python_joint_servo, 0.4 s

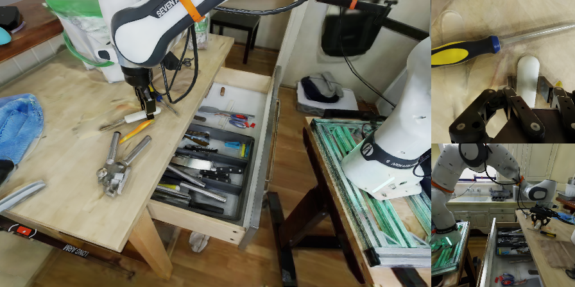R joints -2 38 -11 -90 8 128 -48, 688 -130 13, 0 0 -100, -54 84 0, 44. Camera 498 367 448, -4 -66 -75, -100 -1 6
arm.servo_j([-0.035, 0.665, -0.185, -1.579, 0.140, 2.240, -0.842])
arm.gripper.move(0.044)

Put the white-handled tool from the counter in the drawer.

arm.servo_j([-0.035, 0.665, -0.185, -1.579, 0.140, 2.239, -0.842])
arm.gripper.move(0.005)
